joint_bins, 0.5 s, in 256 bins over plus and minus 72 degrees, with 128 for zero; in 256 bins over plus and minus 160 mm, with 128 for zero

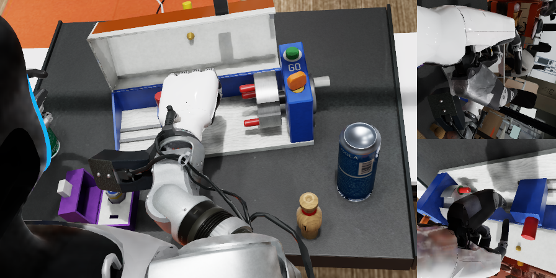R joints -33 -4 50 18 -75 48 10, 396 -3 73, 50 5 -86, 85 14 50, 25, tips 11 84 183, 0 125 182, -11 83 117, -28 85 117, -46 87 119. L joints 12 22 18 -24 -47 13 -26, 286 128 266, 36 -84 40, -93 -33 15, 27, tips 6 -81 184, -4 -126 180, -16 -83 118, -33 -83 117, -51 -87 118. Camera -117 -199 740, 55 19 -81, 11 -98 -16

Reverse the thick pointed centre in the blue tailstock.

125 133 125 141 133 125 119 86 128 128 128 128 128 128 128 128 128 128 128 128 128 128 128 128 128 128 128 128 128 128 90 128 128 128 128 128 128 128 128 128 128 128 128 128 128 128
